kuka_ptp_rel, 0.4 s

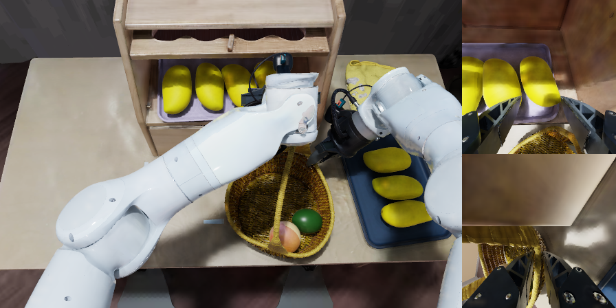R joints 2 -66 -67 -42 110 40 66, 475 -206 74, -19 55 -81, 39 -72 -58, 13. L joints 26 -93 -27 -68 -110 30 80, 573 -107 215, 60 -5 -80, 0 -100 6, 67. Camera 149 1 870, 41 -1 -91, -1 -100 1

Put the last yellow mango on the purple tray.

R: GRIP(0.0)
L: PTP_REL {A1 -1.30, A2 1.10, A3 1.98, A4 -0.65, A5 -2.14, A6 -1.27, A7 -0.25}
L: GRIP(66.5)
